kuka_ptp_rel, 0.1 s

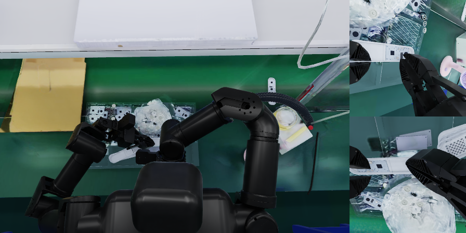R joints 69 -172 -65 -125 -137 56 -72, 316 -11 106, 54 -2 -84, 84 0 54, 11. L joints -8 42 -17 -131 6 52 -78, 311 79 85, -13 -77 -62, -98 0 20, 1. Camera 18 -12 1161, 36 -1 -93, -2 -100 1

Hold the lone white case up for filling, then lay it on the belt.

R: PTP_REL {A1 -0.03, A2 -0.04, A3 -0.01, A4 -0.07, A5 -0.14, A6 -0.08, A7 -0.07}
R: GRIP(11.2)
L: GRIP(0.0)
